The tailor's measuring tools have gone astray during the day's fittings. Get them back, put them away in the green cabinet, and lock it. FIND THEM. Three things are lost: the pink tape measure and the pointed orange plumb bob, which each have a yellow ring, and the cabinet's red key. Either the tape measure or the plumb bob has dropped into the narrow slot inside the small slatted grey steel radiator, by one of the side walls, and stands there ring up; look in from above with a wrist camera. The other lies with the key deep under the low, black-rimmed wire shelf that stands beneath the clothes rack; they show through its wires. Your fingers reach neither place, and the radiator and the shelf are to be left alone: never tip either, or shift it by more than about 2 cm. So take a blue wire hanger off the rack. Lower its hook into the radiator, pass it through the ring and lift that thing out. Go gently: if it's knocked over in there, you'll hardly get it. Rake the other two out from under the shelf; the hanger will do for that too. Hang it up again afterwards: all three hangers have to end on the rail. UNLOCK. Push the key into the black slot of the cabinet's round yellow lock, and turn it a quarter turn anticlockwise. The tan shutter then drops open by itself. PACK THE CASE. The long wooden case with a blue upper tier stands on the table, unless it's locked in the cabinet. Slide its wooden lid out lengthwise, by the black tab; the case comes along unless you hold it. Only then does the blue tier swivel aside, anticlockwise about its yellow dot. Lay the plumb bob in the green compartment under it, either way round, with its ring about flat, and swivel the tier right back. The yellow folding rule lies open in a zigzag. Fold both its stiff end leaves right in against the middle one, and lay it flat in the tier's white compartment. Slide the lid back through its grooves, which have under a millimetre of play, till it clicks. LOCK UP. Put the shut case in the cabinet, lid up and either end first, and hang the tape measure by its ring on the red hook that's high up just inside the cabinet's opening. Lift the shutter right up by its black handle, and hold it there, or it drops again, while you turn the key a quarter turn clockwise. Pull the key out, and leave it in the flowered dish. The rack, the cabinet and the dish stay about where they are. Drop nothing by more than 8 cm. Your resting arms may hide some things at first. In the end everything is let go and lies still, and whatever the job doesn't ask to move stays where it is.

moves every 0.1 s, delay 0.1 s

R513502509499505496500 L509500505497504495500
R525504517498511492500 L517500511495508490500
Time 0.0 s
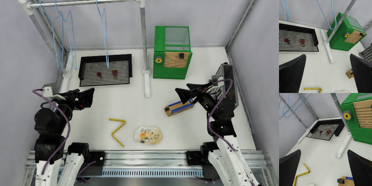C560 R538677359443491582569549554089 L434656350528498596586456474088

R526504518498511492500 L518499511495508490500
R529498519499512489500 L521495513495510487500
R532494521500513488500 L524489512496511484500
R528489518502511489500 L521485509499510486500
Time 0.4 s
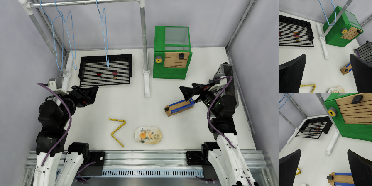C560 R545682363451499587576548544089 L438659354533505594581448474088

R533490520501513488500 L524484510498511485500
R536494520500514486500 L526482510499512484500
R532492517500512488500 L522480508500511485500
R538493517500513487500 L522479510500511484500
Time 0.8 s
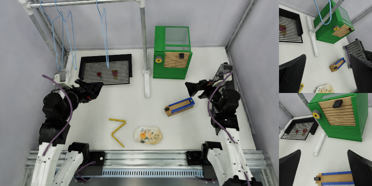C560 R555684369462508592585541532089 L445661359543508590570434473088

R540494516499514486500 L522478510499512483500
R536493515499512487500 L520477508501511485500
R539493514498513486500 L520477509499511485500
R542494513498513486500 L518476510499511484500
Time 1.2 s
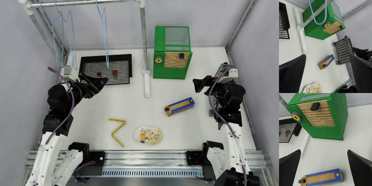C560 R565686373473514595592535521089 L450662363551510586560424473088

R539494511498511487500 L516475509500510486500
R543495510497512486500 L514472510501511485500
R544496508496512486500 L512469510501511484500
R540494507497511487500 L509467509503510485500
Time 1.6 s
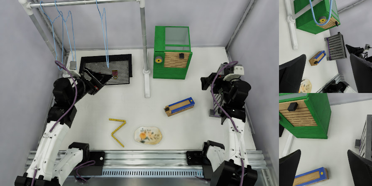C560 R576688376486522596596527508089 L455665368559513580548415478088

R544494505495511486500 L508469511502511485500
R545496504494511486500 L507469511502511485500
R543494503495510487500 L505469510502511486500
R546496502494510486500 L502472511501511486500
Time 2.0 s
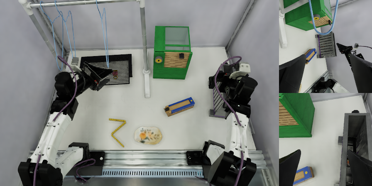C560 R590691377500531595599516495089 L458665374567511574533407484088

R546498501493510486500 L500472510501512486500
R544496501493509486500 L498473509501512487500
R532493501496507489500 L494477510500513487500
R518490501499504492500 L491479509499514487500
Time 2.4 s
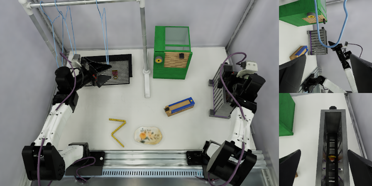C560 R602694377512539591599507485089 L458666379573508568519402490088

R509487502501502494500 L490479508500513489500
R507485503502501495500 L490480504501512491500
R506484504503501495500 L492479500503511493500
R506484504503501496500 L492479498505509494500
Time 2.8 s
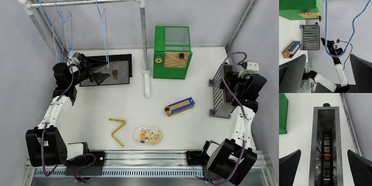C560 R604695376514541590598504483089 L455668384579505561508400498088

R505485504503500496500 L492481499505508495500
R504490503502500497500 L493483500504507496500
R502496501 L493484500504506497500
L492485501503506497500
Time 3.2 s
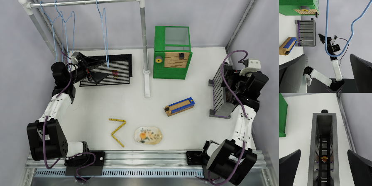C560 R606691377516538591598501483089 L453668385583502556502400501088

L492484501504505498500
L493484500505504499500
L496483499506503500500
L497483498506502500500
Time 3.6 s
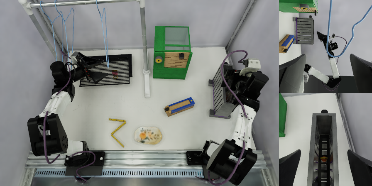C560 R606691377516538591598500483089 L452669386585501553499400503088

L497483498506501501500
L497484499506501501500
L497485499506501501500
L497487499505501501500
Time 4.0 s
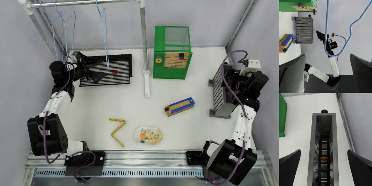C560 R606691377516538591598500483089 L452668386585500552499400502088

L498492499503500500500
L499496499
L500497499
L500498499
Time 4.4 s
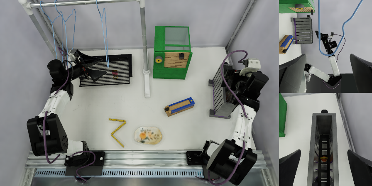C560 R606691377516538591598500483089 L451665386585498552499400498088

hold
hold
hold
hold
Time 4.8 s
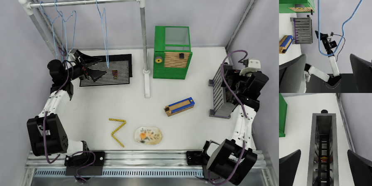C560 R606691377516538591598500483089 L451665386585498552499400498088

L508497508500499501500
L514495516500497501500
L518494521500497502500
L519499523498496502500
L512508522496496501500
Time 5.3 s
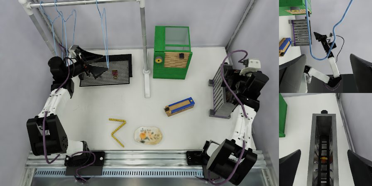C560 R606691377516538591598500483089 L453660387585497552499400495088

L509514521494496501500
L509514518495497501500
L511512517496497501500
L512510515496498501500
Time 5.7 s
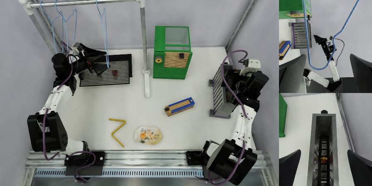C560 R606691377516538591598500483089 L456660391584498554500400496088

L511510514497498501500
L510511515497498501500
L510512514497498501500
L508511512497498501500
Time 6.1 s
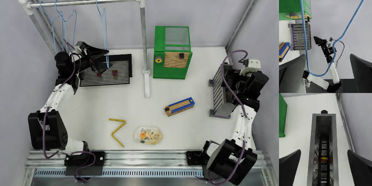C560 R606691377516538591598500483089 L459660393584498554500400496088

L506510510497499502500
L504509509498499502500
L504509508498499502500
L504512508497499501460
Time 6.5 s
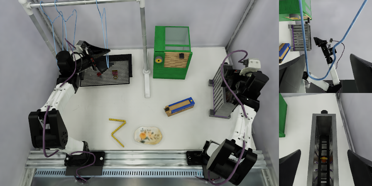C560 R606691377516538591598500483089 L460660394584498555500400496088

L504513507496499501460
L503511506497499501460
L502507504498499501460
L501506503497499500460
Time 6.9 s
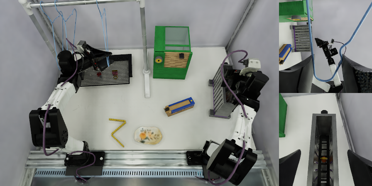C560 R606691377516538591598500483089 L460661395583499555501400496051

L500505502497500500460
L500504501496500499490
L500504500496500499490
L500504500496500499490
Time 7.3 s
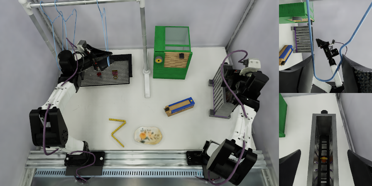C560 R606691377516538591598500483089 L461662396583499556502400495051

L500504500496500499490
L500504500496500499490
L500504500497500499490
L500504500497500499490
L500504500497500499490
L500504500497500499490
L500504500497500499490
L500504500497500499490
L500504500497500499490
L500504500
L499503500
L499503500
L499503500
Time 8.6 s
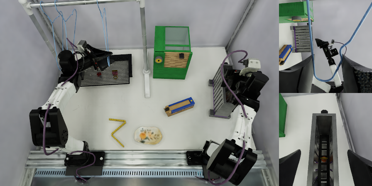C560 R606691377516538591598500483089 L461661396583499555502400496051

L500503500
L500503500
R487498508501495500500 L500498499
R474495516502491500500 L501492498500500500490
R465492522504487500500 L501487497
R458493525504485501500 L501480495501500501490
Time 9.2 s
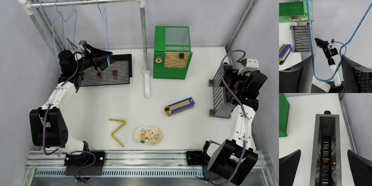C560 R604691378514538592599500485089 L461661396583499555501400496051

R458493523506485501500 L500473493
R457493522506484501500 L500468491
R454494520507484501500 L500465486504500501490
R452498518506483502500 L501462483506499501490
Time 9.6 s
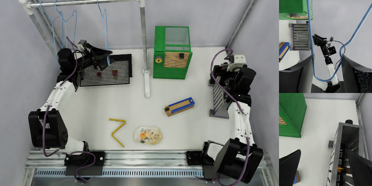C560 R592691385500535594600500500089 L461660395584501555501400500051

R450501515506483503500 L501460480507499501490
R449500512506483503500 L501462471509499501490
R448499509506483503500 L501465464511499502490
R449498508506483503500 L502468457513499503490
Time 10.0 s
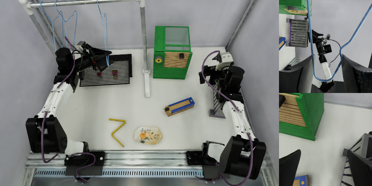C560 R576692389483531594598500518089 L461656390583505555500400510051

R448499505506483503500 L509476455513499505490
R449500503505483503500 L516484457512500507490
R448501500505483503500 L521493457511501510490
R448500498505483503500 L526503458507502512490
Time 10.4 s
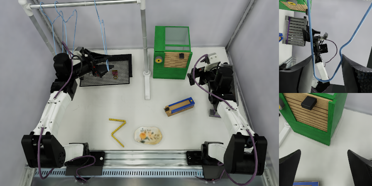C560 R561694391468527591594501534089 L463654381580508560499401514051

R448500495505483504500 L529512459504502514490
R449500493505483504500 L531520461501502515490
R450500490505483504500 L529528461498503516490
R450500487505483504500 L524534461496503518490
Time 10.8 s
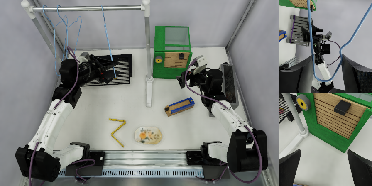C560 R546696389453523585588501548089 L471655373576515563506401516051

R451500486505483504500 L521541461492503518490
R452500483505483504500 L518549457489505520490
R453500481504483504500 L516558453486507522490
R453500479504483504500 L513566451484508524490
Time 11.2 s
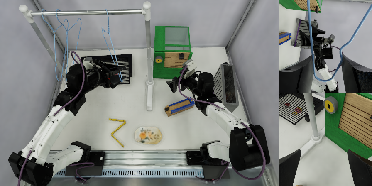C560 R534697386441520578580501560089 L475656369570520569512402516051

R466498485503487504500 L509564457484510522490
R480497491502492503500 L506561462484512519490
R478498489502491503500 L503569459481512522490
R481498491502493503500 L503566461481512520490
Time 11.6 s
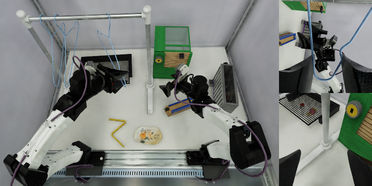C560 R523698381431516571572501570089 L477658364565524572518403517051

R483499491501493503500 L503565461481513519490
R490499495500496502500 L503565463480514518490
R495497497500497502500 L503564464480514518490
R482499490501493502500 L503572456479514522490
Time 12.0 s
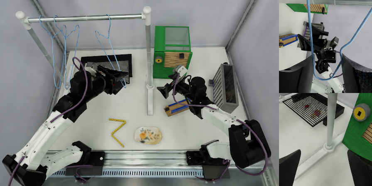C560 R520698379428515568569500572089 L477659363563526573520403517051

R482500489501493502500 L503571456479514521490
R484501491500494502500 L502570457479514520490
R492501495500496501500 L501569459479515519490
R497499498 L501568462479515519490
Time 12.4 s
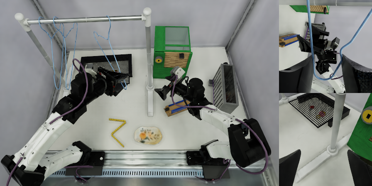C560 R516699377425513565565500576089 L477659361562527574522404517051

R497499498 L502568462479515518490
R497499498 L502567462479515518490
R498500499 L502567462479515518490
L502567462479515518490
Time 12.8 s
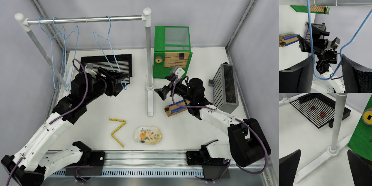C560 R516698377424513564565500576089 L477659361562527574522404517051

L502567462479515518490
L502567462479515518490
L502567462479515518490
L502567462479515518490
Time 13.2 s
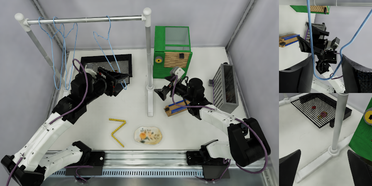C560 R515699377424513563564501577089 L477659361562527574522404517051

L502567462479515518490
R500500500 L500500500500500500490
hold
hold
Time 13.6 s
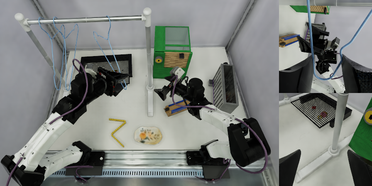C560 R515699377424513563564501577089 L477659361562527574522404517051

L501503498
L500503498
L500503498
L500503498
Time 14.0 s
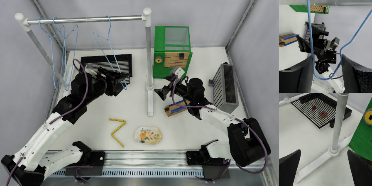C560 R515698377424513563564501577089 L477659361562527574521404517051

L500503498
L500503498
L500503498
L500503498
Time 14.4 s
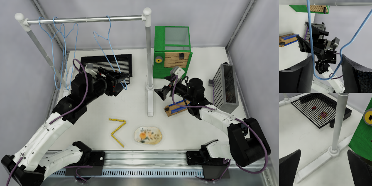C560 R515698377424513563564501577089 L477659361562527574521404517051

L500503499
L500503499
L500503499
L500503499
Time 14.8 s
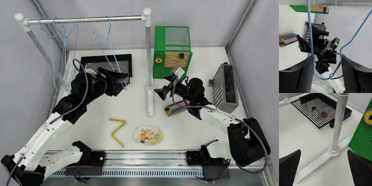C560 R515698377424513563564501577089 L477659361562527574521404517051

L500503499
L500502499
L500502499
L500502499
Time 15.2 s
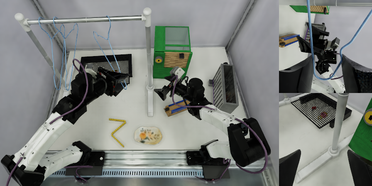C560 R515698377424513563564501577089 L477659361562527574522404517051

L500502499
L500502499
L500502499
L501502498
L501502498
L501502498
L500502499
L500501504500502499490
L499499509500504497490
L499497512501507496490
